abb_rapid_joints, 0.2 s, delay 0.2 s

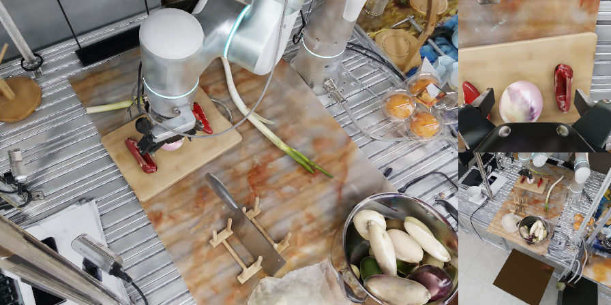R joints 25 -14 -1 128 -12 53 -57, 514 84 120, 8 -10 -99, 100 2 8, 95. Camera 623 546 990, -24 -39 -89, -88 48 2
MoveAbsJ [24.8,-13.7,-0.7,127.6,-11.7,52.7,-57.4], vmax, fine, tool0;
g_MoveTo 95.3;

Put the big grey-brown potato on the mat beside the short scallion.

MoveAbsJ [43.8,-14.4,-0.2,127.9,-30.3,54.5,-34.5], vmax, fine, tool0;
g_MoveTo 96.0;
